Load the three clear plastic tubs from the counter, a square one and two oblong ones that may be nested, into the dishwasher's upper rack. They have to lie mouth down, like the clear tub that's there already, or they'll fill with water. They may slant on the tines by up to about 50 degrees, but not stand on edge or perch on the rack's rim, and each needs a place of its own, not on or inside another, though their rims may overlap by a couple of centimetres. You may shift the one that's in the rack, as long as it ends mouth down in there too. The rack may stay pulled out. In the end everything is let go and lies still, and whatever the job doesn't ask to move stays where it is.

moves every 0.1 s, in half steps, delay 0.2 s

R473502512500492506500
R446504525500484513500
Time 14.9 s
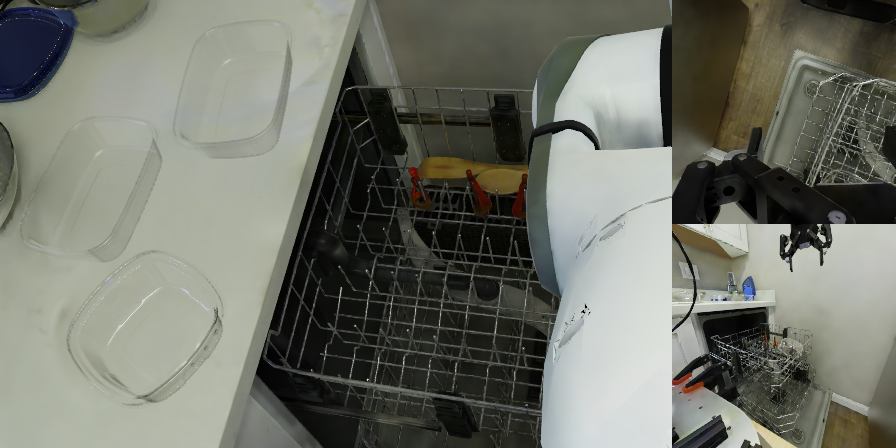C555 R555685350517597482402515490088e505582254

R401506546503472524492
R371506564505462531492
R351504578508454534488
R346502587512450535494
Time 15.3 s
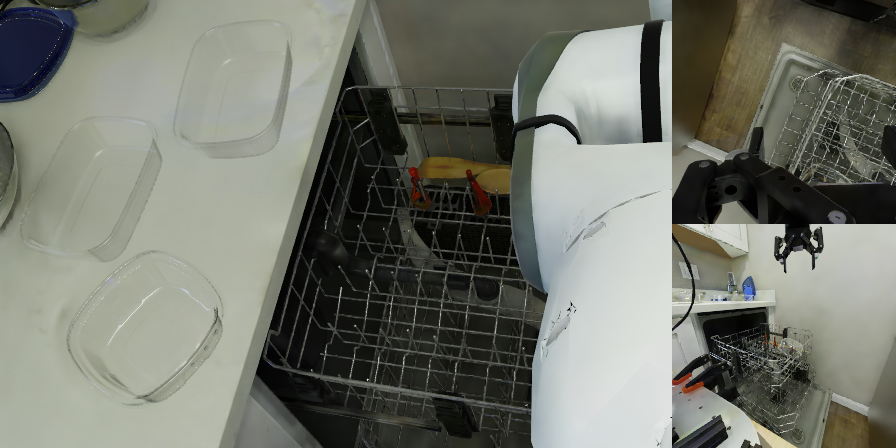C555 R544686354509598485402506479079e505582255

R346502594516448536490
R348502594518446537494
R352502596522444536490
R351502597524444537495
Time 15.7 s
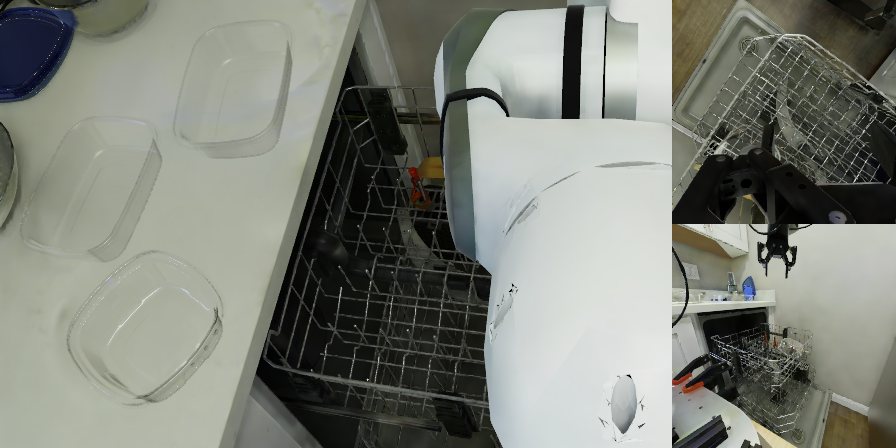C555 R516687367491599492413489452067e504582259

R351502597528444538491
R351502597530442539495
R353502598532442539490
R353502600533444540495
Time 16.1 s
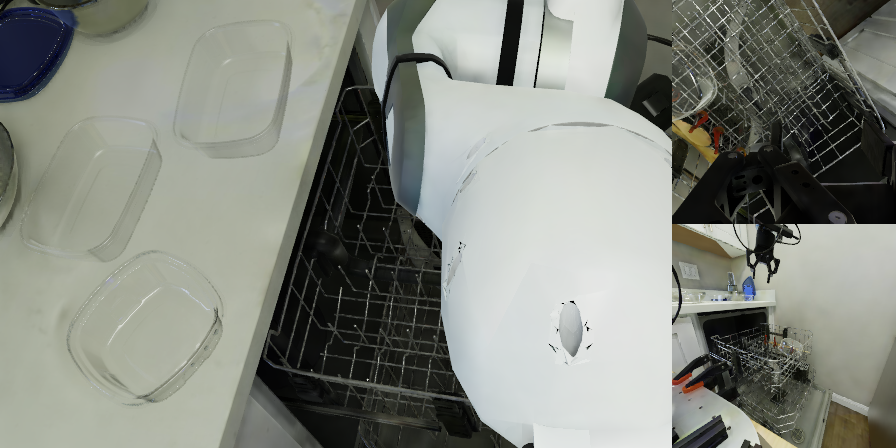C555 R492687379472596500434481428057e503583266

R352502602538444539490
R352502602540446540495
R351504604542446541490
R351502604544448541495
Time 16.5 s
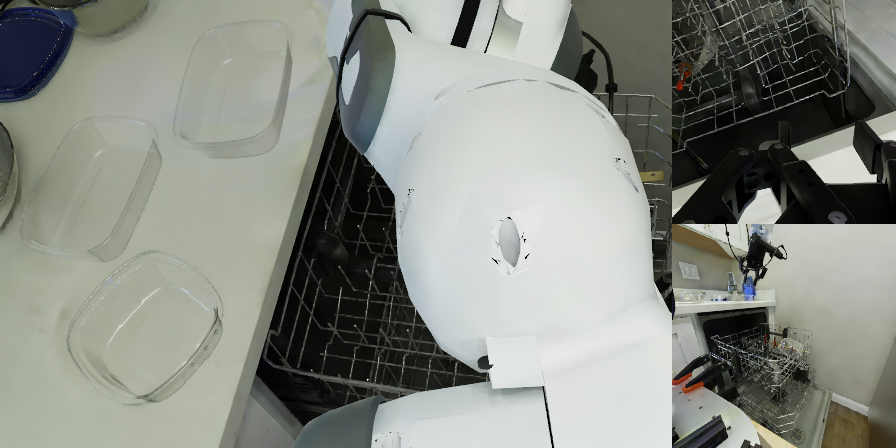C555 R471687389453588505457482411046e502584275

R353502606546450540495
R350504608549452539500
R358504604545456531500
R365502600540460525500
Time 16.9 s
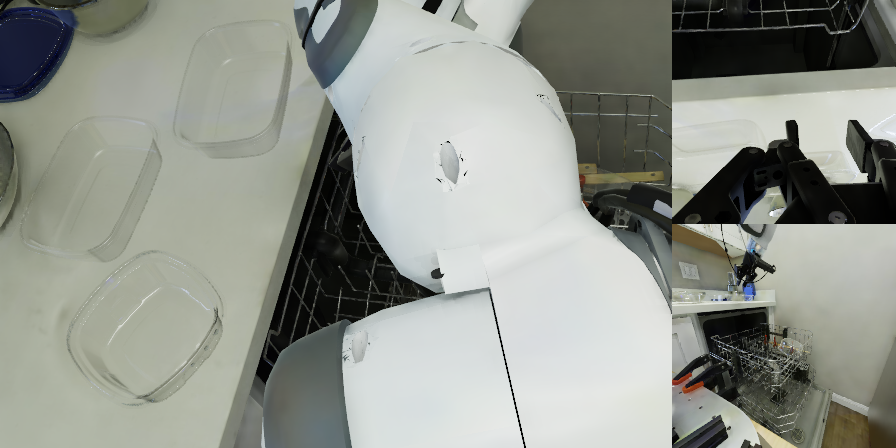C555 R449687401434575508484496401041e498589287

R390500587533470515500
R409496576526476510500
R443494555519486506500
R468492540513492504500
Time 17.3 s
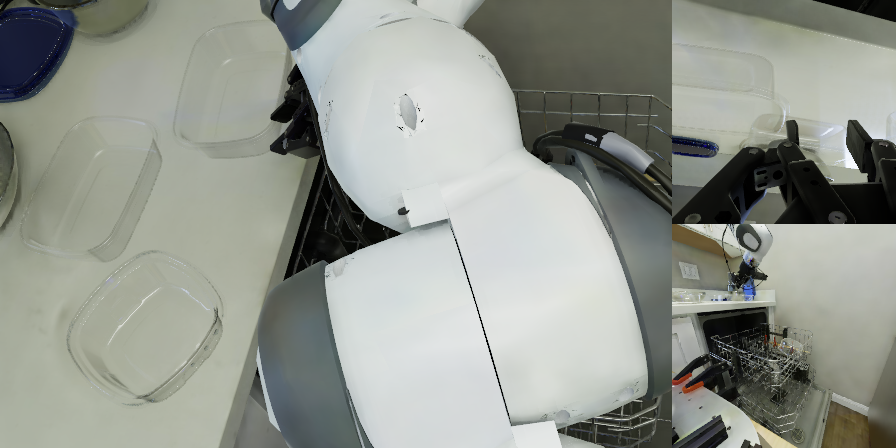C555 R430689411426567506503512401041e495595299

R486494529510498503500
R495492522508500502500
R496494518506500502500
R497494516506500502500
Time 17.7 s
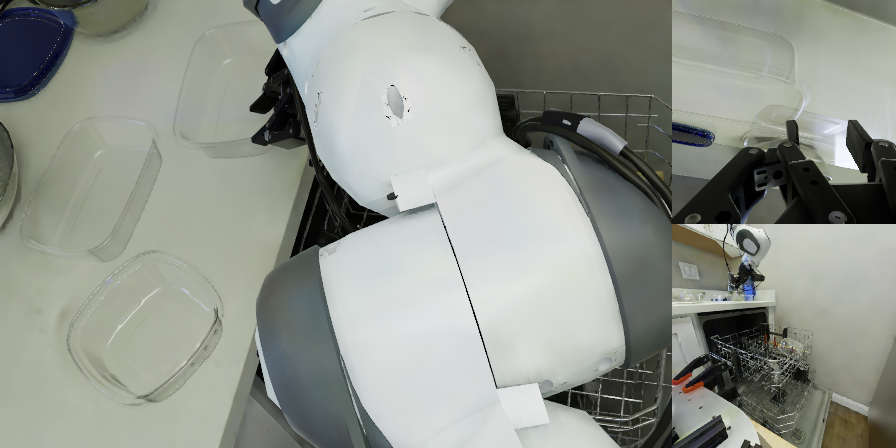C555 R428689414425566506505515401041e494598302

R496496513
R497498510
R498500506
hold
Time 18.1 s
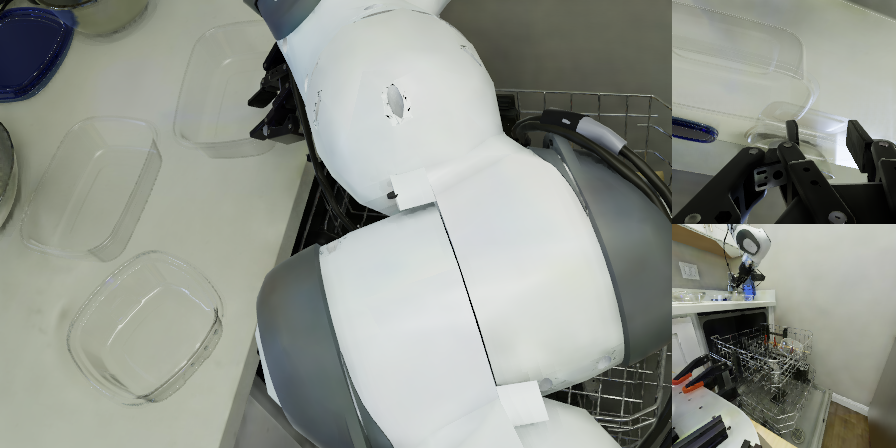C555 R427688415425565508505517402041e494598302

hold
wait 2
R475510498499502508500
R454520500498502518500
R437540501498502525500
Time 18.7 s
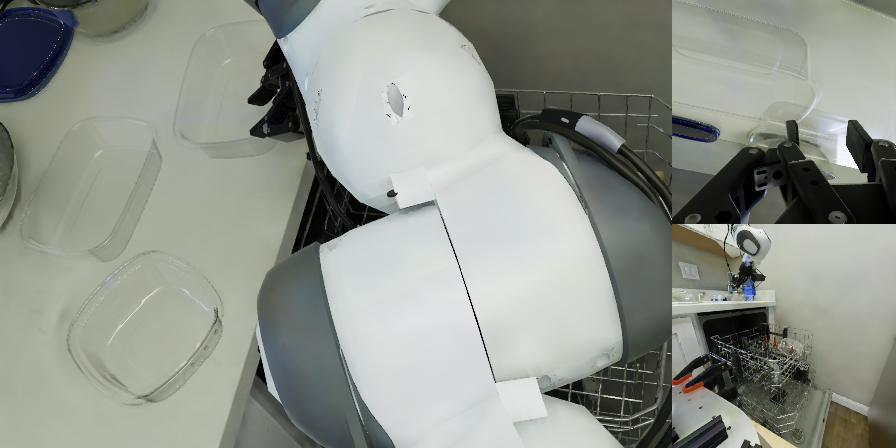C555 R426688416423563508504517402041e493599304

R434556502500502527500
R448558506500502519500
R462554509501502511500
R477536512
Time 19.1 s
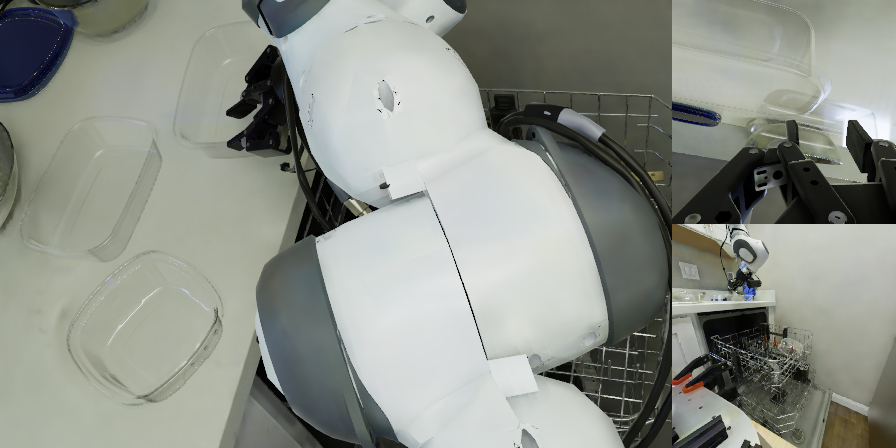C555 R416694416417554509501517401041e492602307

R486522512
R493508510
R498502508
R501498504
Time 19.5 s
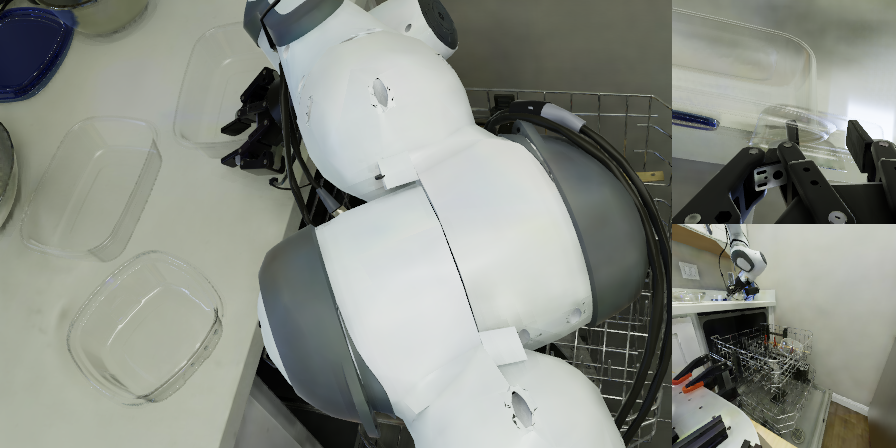C555 R413700417416553509500517401041e491605311

R501496503
hold
hold
R502498501499500502460
R502498501499500502460
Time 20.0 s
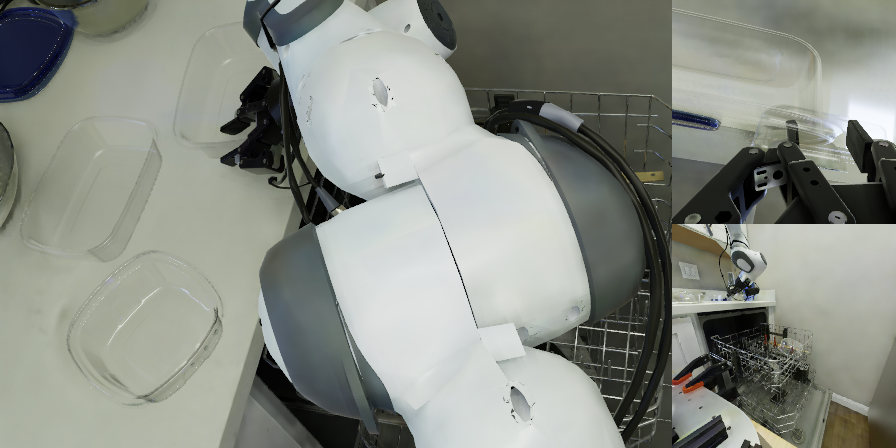C555 R413700417416553510500517402040e491606311

R502498501500500500462
R501500498500500500472
R499500497500498500481
R499500497500498500486
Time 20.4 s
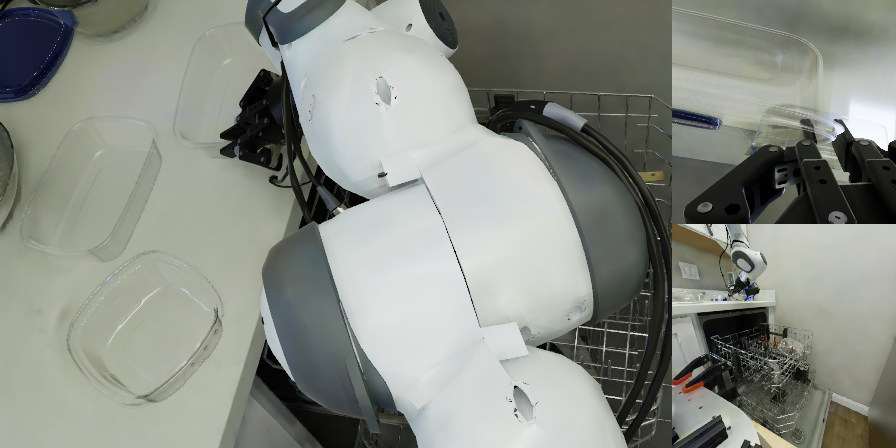C555 R413700417415552510499517402015e491606311

R503490497498500499486
R505480497498500499486
R510460495
R515442492
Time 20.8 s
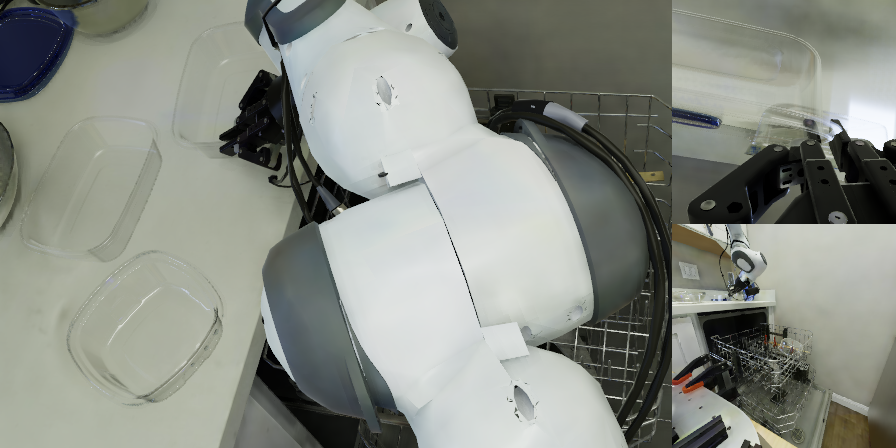C555 R413700418415552510499518402015e492606311

R516430488
R518422483
R516440478494496498490
R512462475494496498490
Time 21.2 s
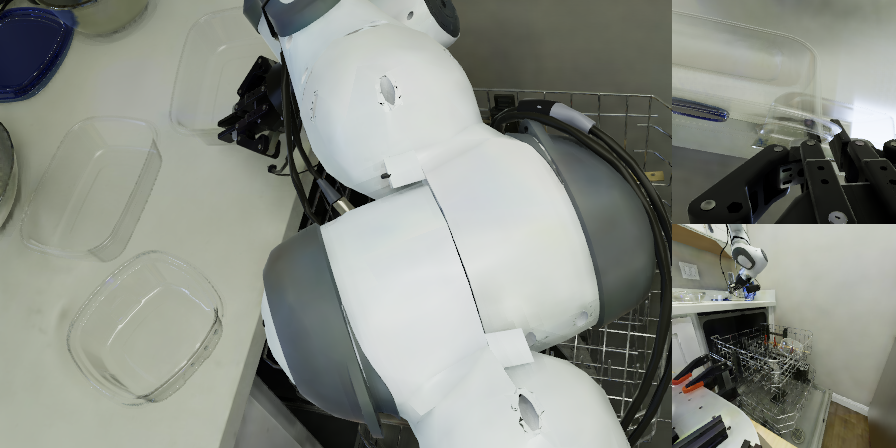C555 R415691420415552512498520402015e492604309

R510482474492496498490
R509492473492496498490
R509494473492496498490
R509494473492496498490
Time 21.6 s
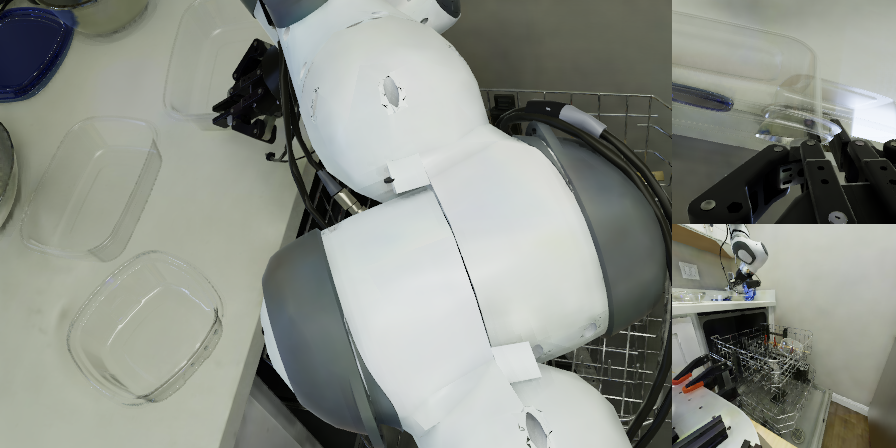C555 R415689420415551512498520402015e493602308

R507494477494498498490
R507492483
R506494489
R504496495
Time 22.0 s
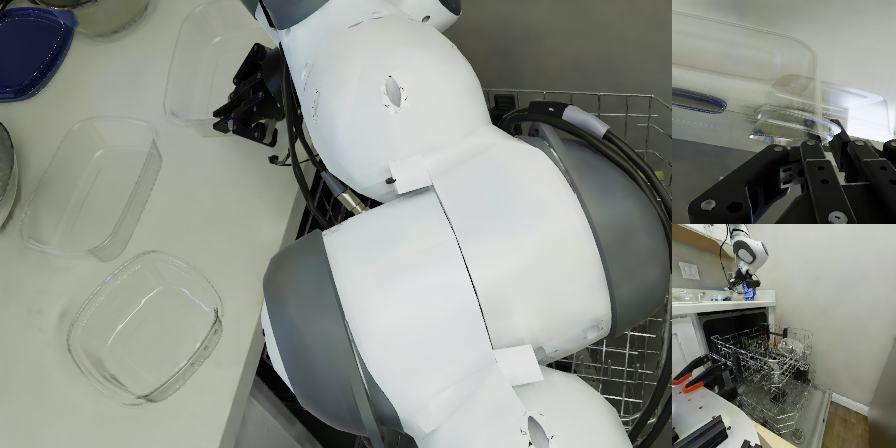C555 R416688417415552509500517402014e493601307

hold
hold
R497504501
R497504503
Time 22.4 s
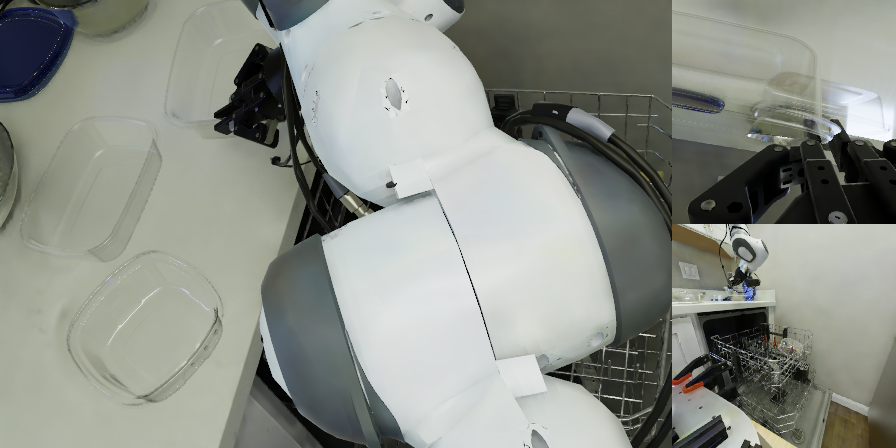C555 R416688416415553509500517401014e493600306

R497502503
R497502503
R497502503
R497502503
R497502503
R499502504
R499502504
R499502504
R499500504
R499500504
R499500504
R539498498500502500490
R578496491500504500490
R631500479500516500490
R667502463501524503490
R673514450495542509490
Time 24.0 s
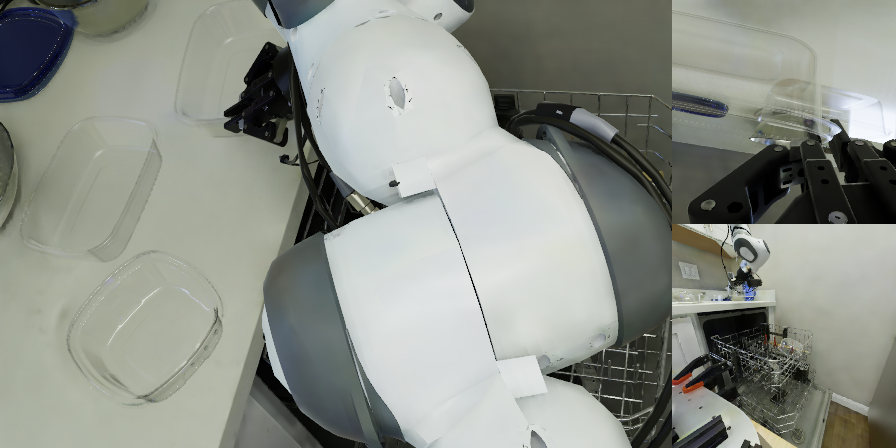C555 R424689417417554512497517401014e495599304

R663526443487556515490
R625538443467564525490
R592546449449570530490
R561548461433568538490
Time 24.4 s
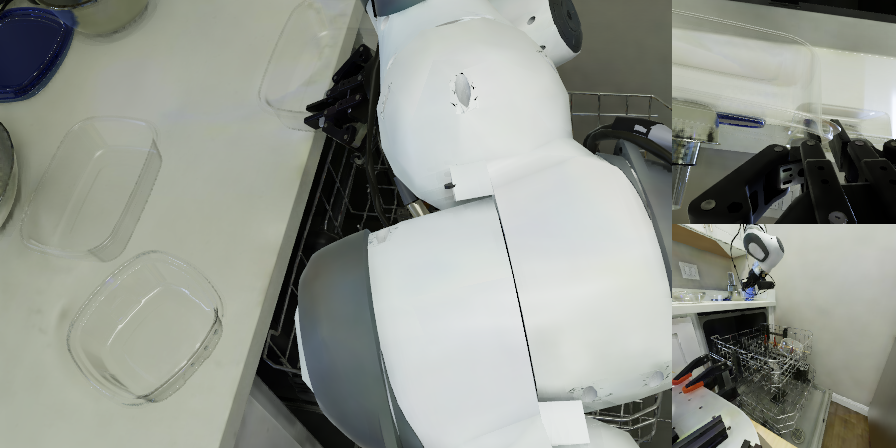C555 R449693415418549529472508404014e501595299

R543548470423564543490
R534546479417560549490
R530548486414556552490
R523552493413550556490
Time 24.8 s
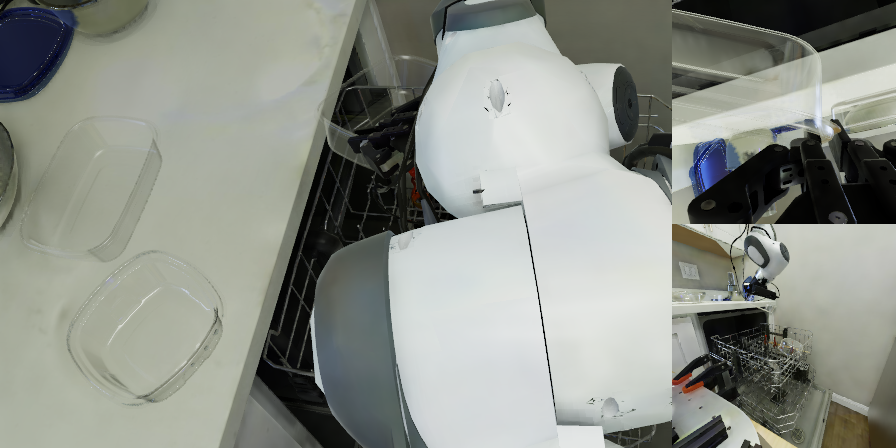C555 R458701410419544539445468423014e503594298

R516556495412546560490
R511560499409540561490
R505562504407536563490
R501562511403532561490
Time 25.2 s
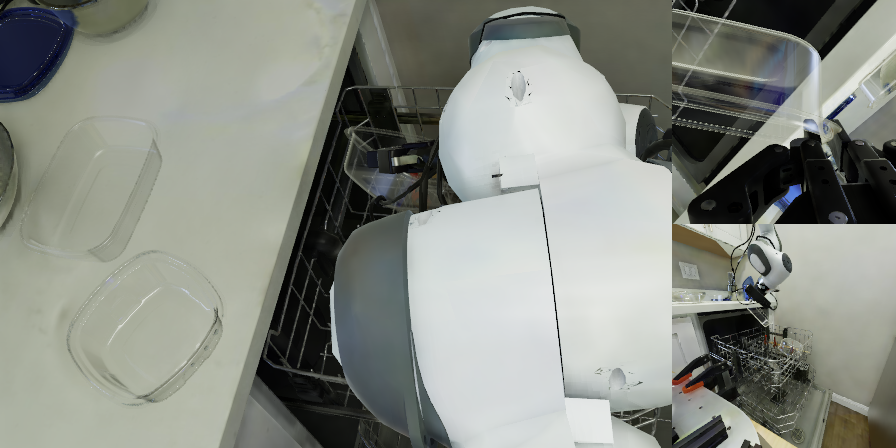C555 R461710409417540539445426462014e505597302

R497564516401530559490
R490570518400524556490
R484576518399520554490
R477584520396516551490
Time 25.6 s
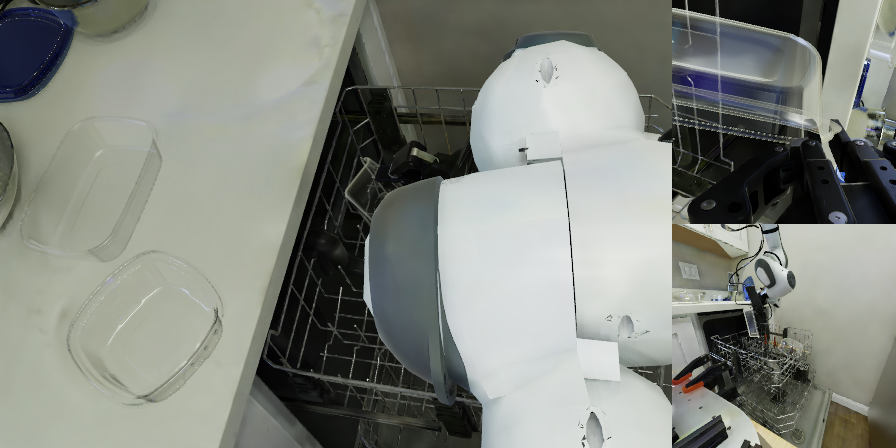C555 R461722409412534534471406518014e508606312

R472590523394514548490
R462598526396514544490
R455604530397512541490
R445608533409512534490
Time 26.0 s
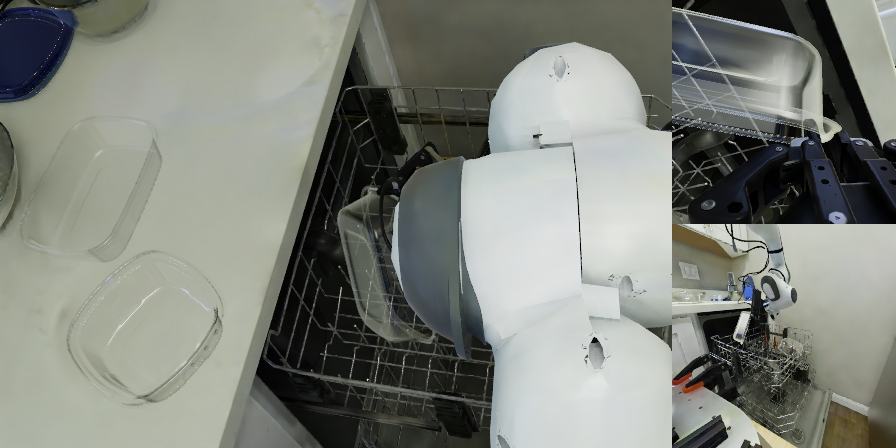C555 R457735410408530526494425565014e510619322

R440610536422510528490
R448606532445506520490
R458602526462504515490
R474594521478502510490
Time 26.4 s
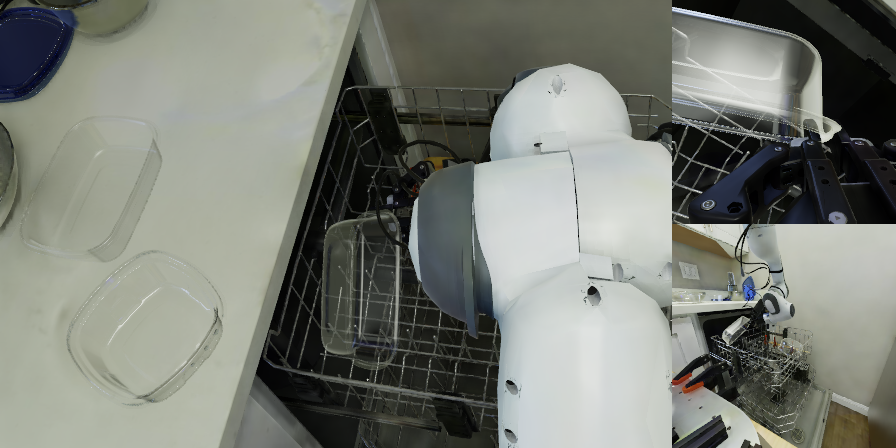C555 R450750412406528521505451587014e510632329

R486586519486502506490
R493574515492502506490
R496566513492500504490
R496556513494500505490
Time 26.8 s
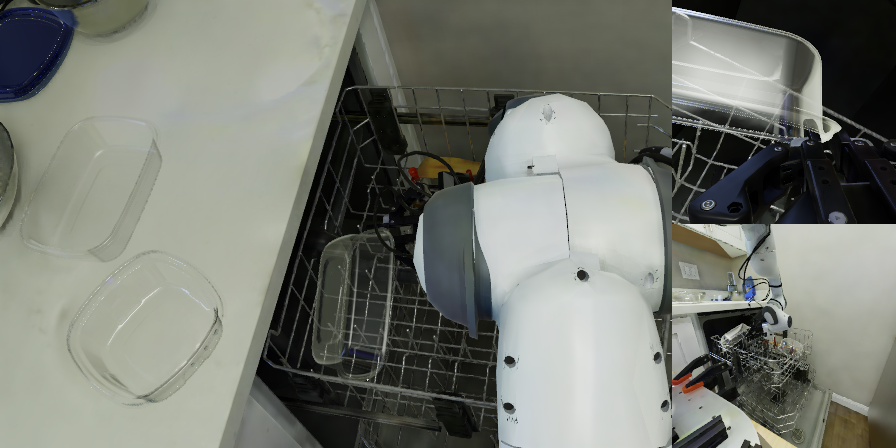C555 R448763413406527520506457590014e509645333

R494550513494500505490
R494542511494500505490
R493538508496500505490
R493524508496500505490
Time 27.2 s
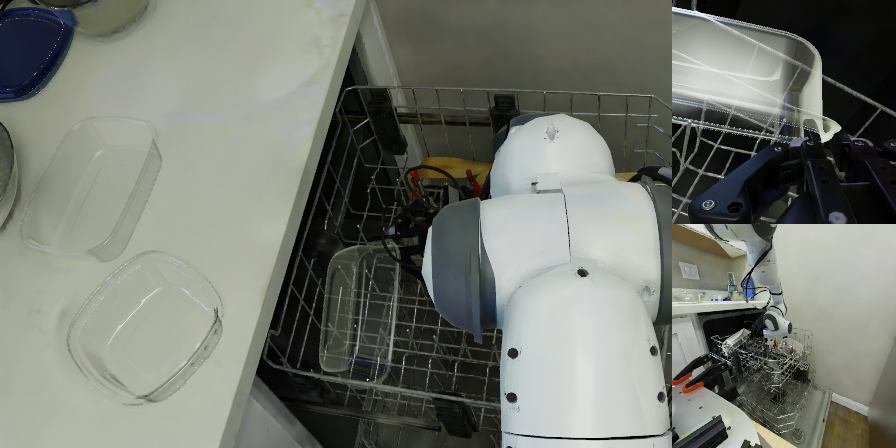C555 R448772414406527519506458590014e509653335

R493512508
R494502506
R494496506
R494494505
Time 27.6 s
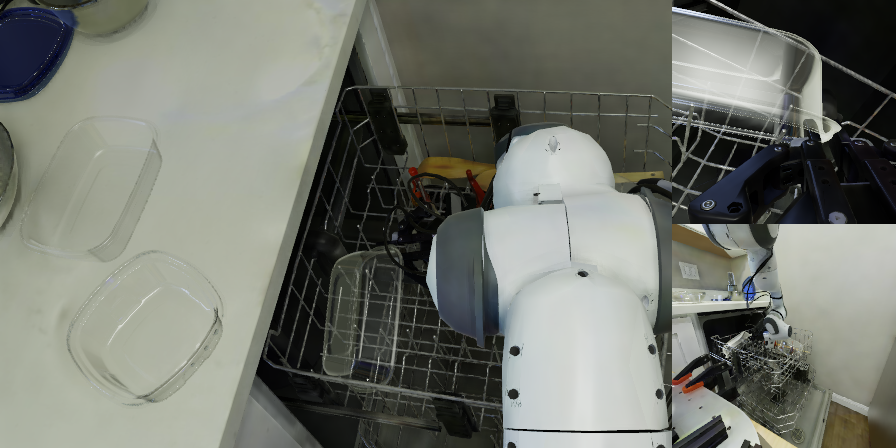C555 R448775414406527519506458590014e509656335

R495496503495502503490
hold
hold
hold
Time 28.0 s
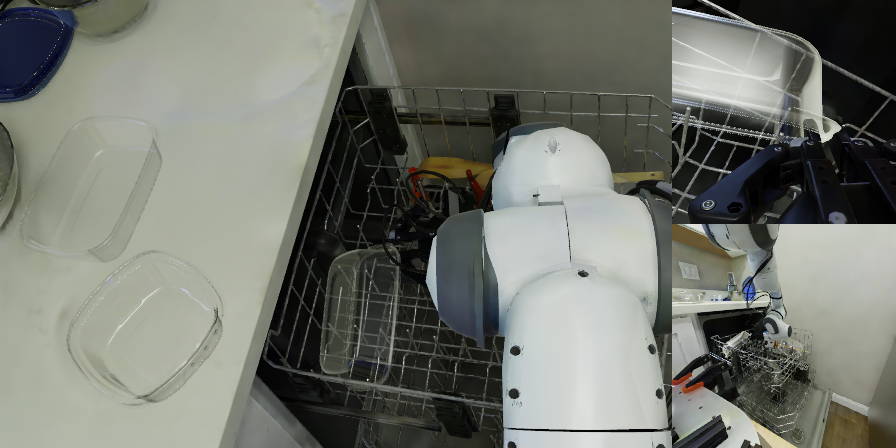C555 R447775415405527519507459591014e509657335

hold
hold
hold
hold
